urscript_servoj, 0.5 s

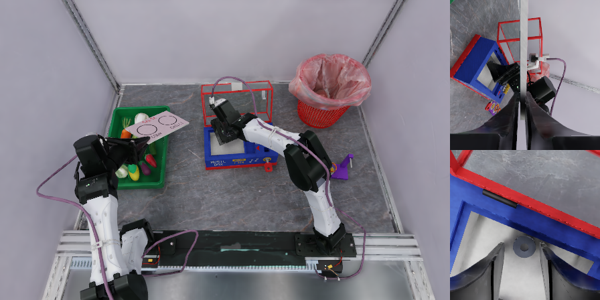R joints 42 124 97 -26 9 11, 401 38 66, 52 29 -80, 48 -88 -1, 39. L joints 21 43 47 -33 30 -74, 263 279 268, 88 -22 -42, 40 -11 91, 6. Camera -159 7 949, 49 3 -87, 1 -100 -3
servoj([0.7388, 2.1671, 1.6947, -0.4588, 0.1503, 0.1862]) # right
rq_move(132) # right
servoj([0.3620, 0.7515, 0.8241, -0.5728, 0.5199, -1.2844]) # left
rq_move(237) # left

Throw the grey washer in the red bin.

servoj([0.7369, 2.1700, 1.7046, -0.4765, 0.1502, 0.1877]) # right
rq_move(195) # right
rq_move(255) # left
